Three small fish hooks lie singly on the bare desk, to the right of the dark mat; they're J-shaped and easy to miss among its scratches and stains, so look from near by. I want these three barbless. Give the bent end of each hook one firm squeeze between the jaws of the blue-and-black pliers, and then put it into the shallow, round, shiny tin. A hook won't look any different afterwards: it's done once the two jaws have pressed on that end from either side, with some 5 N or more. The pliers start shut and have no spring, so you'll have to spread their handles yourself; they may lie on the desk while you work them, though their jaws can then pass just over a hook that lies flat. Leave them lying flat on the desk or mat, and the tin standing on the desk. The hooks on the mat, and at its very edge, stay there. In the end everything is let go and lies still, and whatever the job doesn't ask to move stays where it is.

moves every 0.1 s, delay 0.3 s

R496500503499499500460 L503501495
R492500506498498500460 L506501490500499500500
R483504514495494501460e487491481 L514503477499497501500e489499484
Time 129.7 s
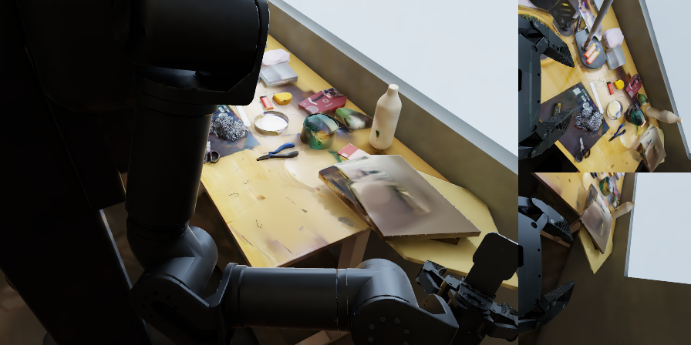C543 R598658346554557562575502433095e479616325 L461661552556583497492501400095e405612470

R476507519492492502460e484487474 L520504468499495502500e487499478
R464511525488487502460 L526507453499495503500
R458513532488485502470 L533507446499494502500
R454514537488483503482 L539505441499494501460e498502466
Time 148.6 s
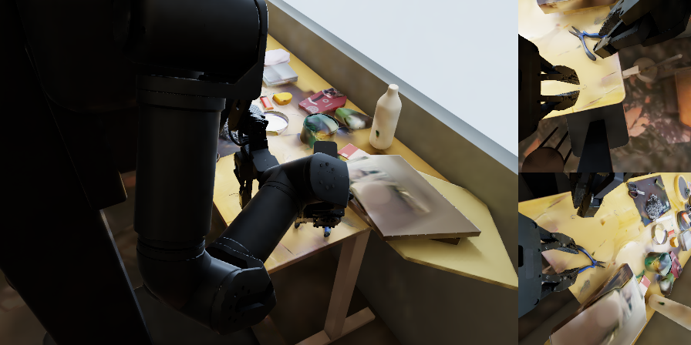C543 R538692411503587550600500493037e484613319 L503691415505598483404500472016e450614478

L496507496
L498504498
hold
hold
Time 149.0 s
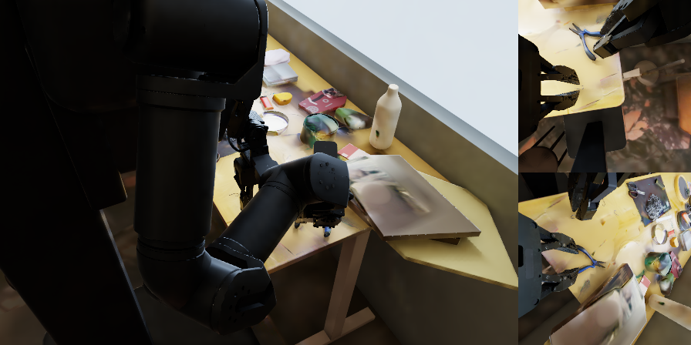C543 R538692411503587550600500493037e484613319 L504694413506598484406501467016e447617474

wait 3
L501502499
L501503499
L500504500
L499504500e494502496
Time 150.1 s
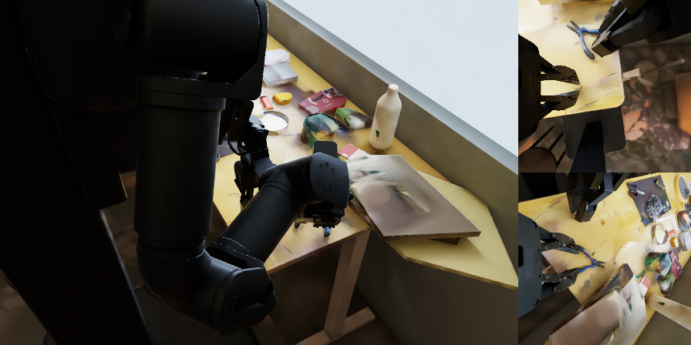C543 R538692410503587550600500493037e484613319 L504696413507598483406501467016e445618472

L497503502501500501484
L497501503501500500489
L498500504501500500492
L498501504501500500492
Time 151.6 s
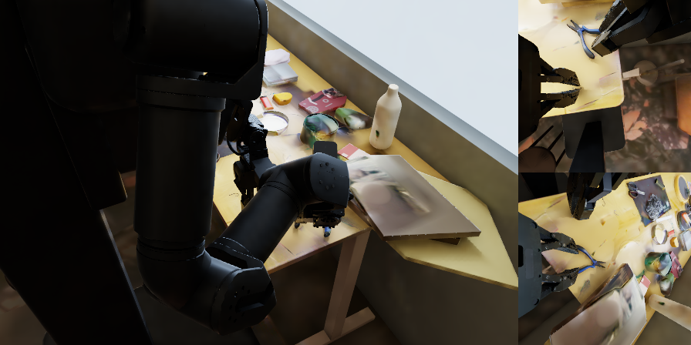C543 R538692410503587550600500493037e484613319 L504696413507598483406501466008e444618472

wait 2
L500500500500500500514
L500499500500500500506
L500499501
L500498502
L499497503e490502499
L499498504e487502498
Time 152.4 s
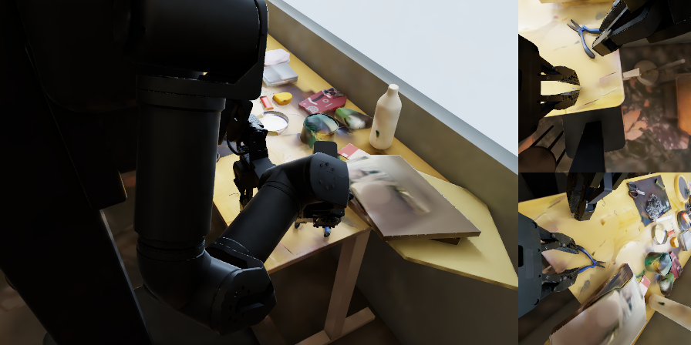C543 R538692410503587550600500493037e484613319 L504696413507598483406501466014e444618472

L496501502
L498501502
hold
hold
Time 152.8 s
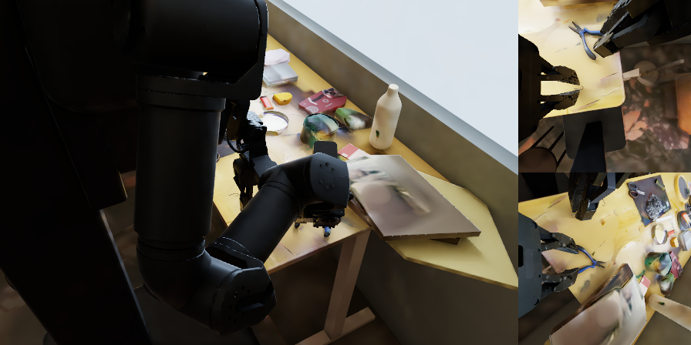C543 R538692410503587550600500493037e484613319 L504695414507598483406501467014e442618471

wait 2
L499501500
L499503500
L500504500
L500505500
L500504500
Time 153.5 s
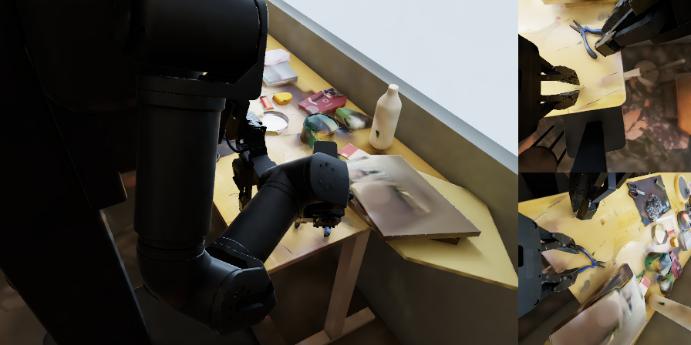C543 R538692410503587550600500493037e484613319 L503695414507598483406501466014e441618471

L499504501
L499508501e495501496
L498508500500500500486e495502496
L498509499500500501486e495502496
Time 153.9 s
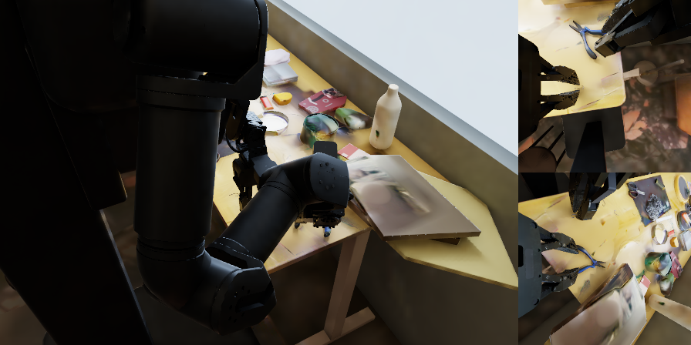C543 R538692410503587550600500493037e484613319 L503695414507598483406501466014e441618471

L497508500500500501491
L497511501e497502495
L496509501e498501495
L496508500
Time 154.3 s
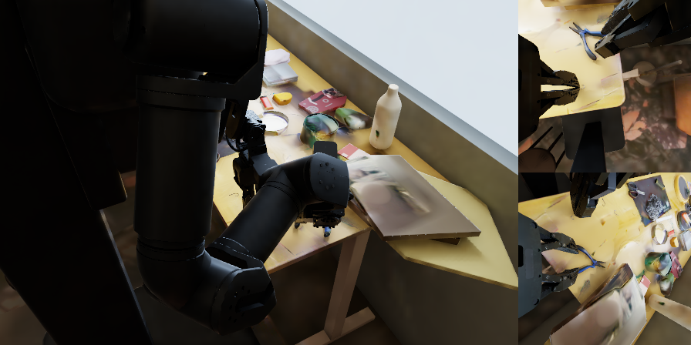C543 R538692410503587550600500493037e484613319 L504695414508598482406501467000e440618471

L495512501e499501495
L495507500
L493515500e499502495
L495509499
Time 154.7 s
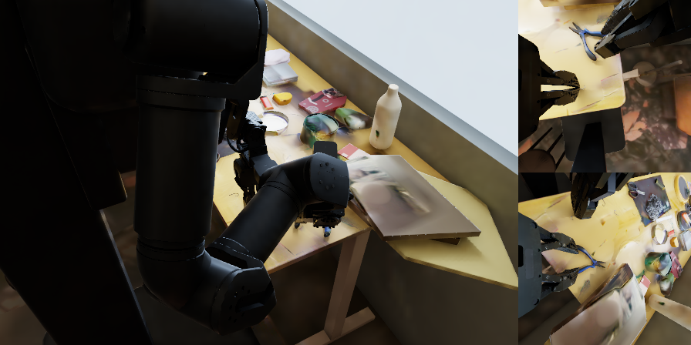C543 R538692410503587550600500493037e484613319 L504695414508598482406502467000e439618471

L500500500500500500500
L500500500
L498506500
L498504500
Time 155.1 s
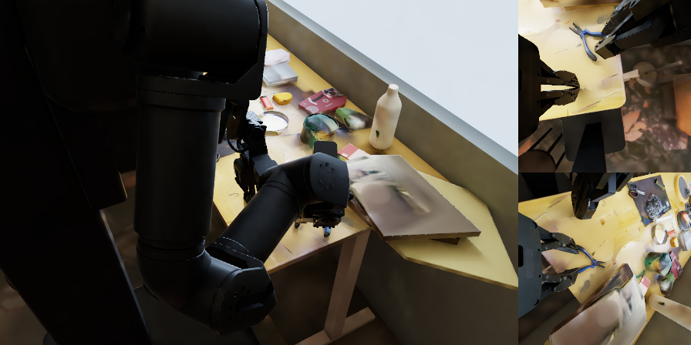C543 R538692410503587550600500493037e484613319 L505695415509598482406502467000e439618471

hold
hold
hold
hold
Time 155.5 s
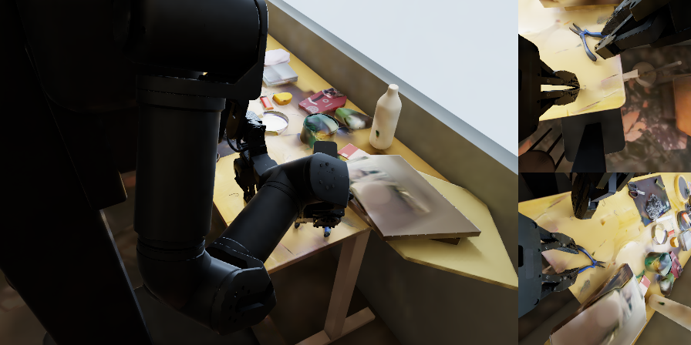C543 R538692410503587550600500493037e484613319 L505695414509598482406502467000e439618471

L499500500
L499498500
L499497500502500501515
L500497500503501502515
L502495498506503502513
L503494499509503503506e522501485
L503494495509503503500e522502480
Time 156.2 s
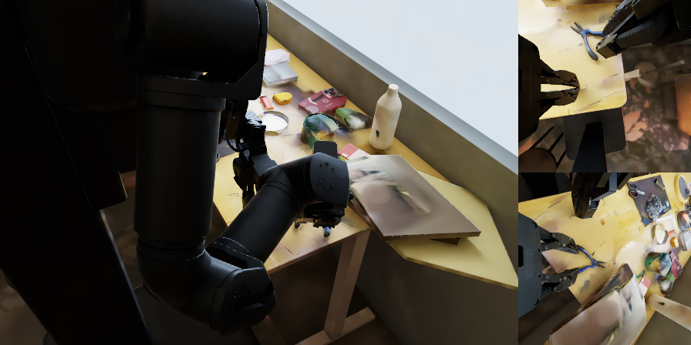C543 R538692410503587550600500493037e484613319 L504695415507598483406501467005e440619470

L501497493509503504500
L502498495507503503500
L505498497504502501500
L503499500e498502492
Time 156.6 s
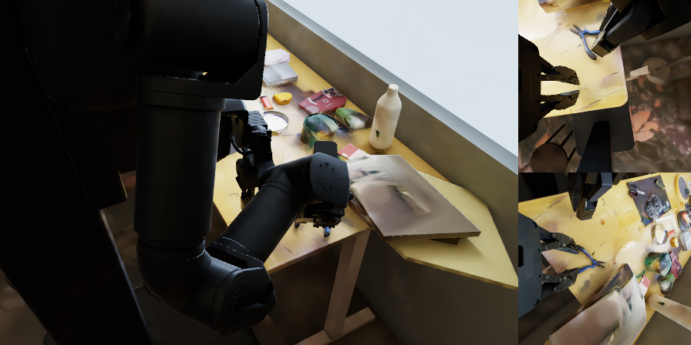C543 R538692410503587550600500493037e484613319 L503693414501600495405500470014e448619466

L502499499e494503494
L498501498
hold
L502498499
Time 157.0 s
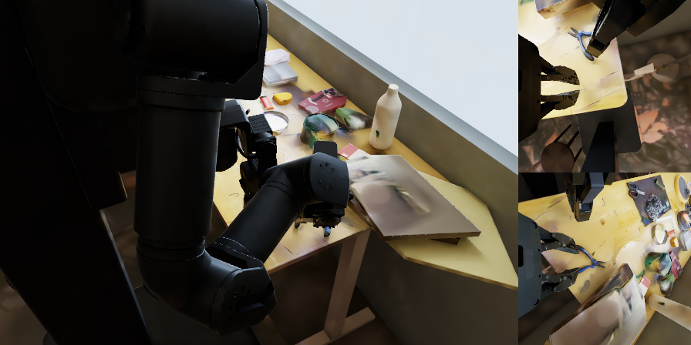C543 R538692410503587550600500493037e484613319 L505693413500600501404500472014e453618462

hold
hold
hold
hold
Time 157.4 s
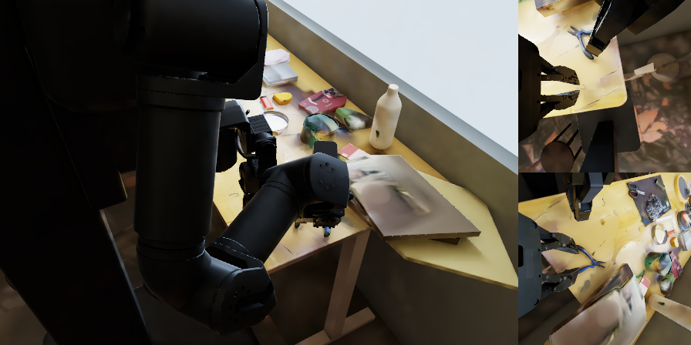C543 R538692410503587550600500493037e484613319 L505693413500600500404500472014e452619462

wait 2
L500501500
L500502500500502500500
L499505500
L499507501501502500500e489503496
L498506501e489503495
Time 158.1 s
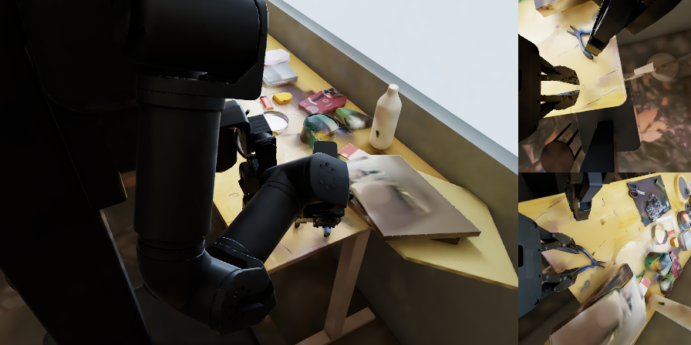C543 R538692410503587550600500493037e484613319 L504693413499600500404500472014e452619461

L497505500
L499502500
hold
hold
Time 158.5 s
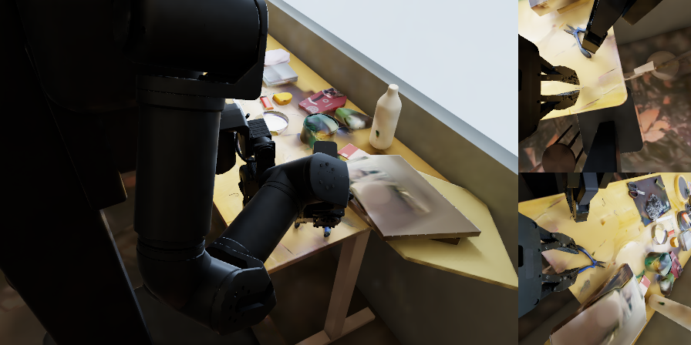C543 R538692410503587550600500493037e484613319 L504695413500600501403500475014e450619460

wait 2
L500502501
L500504501
L500504501
L500504500
L500504500
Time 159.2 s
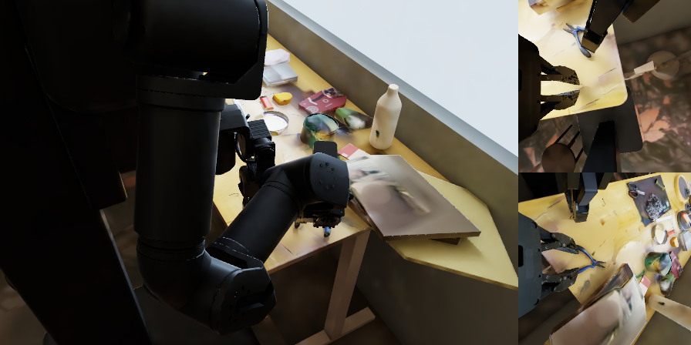C543 R538692410503587550600500493037e484613319 L504695413500600501403500475014e449620460

L499503501
L499505501e495501499
L498503501500501500485
L497502502500500501484
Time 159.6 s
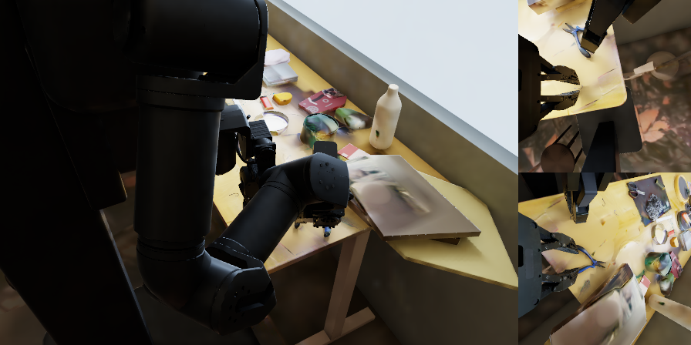C543 R538692410503587550600500493037e484613319 L505696412500600500403500475015e449620459

L498504502500501500490
L498504502500501500494
L497503503501500501494
L497503503501500501494
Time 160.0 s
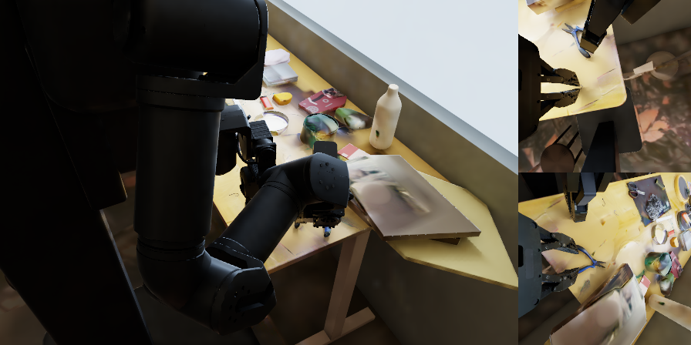C543 R538692410503587550600500493037e484613319 L505696412500600500403500475007e448620459

L497503503
L497503503
L497504503
L497504503
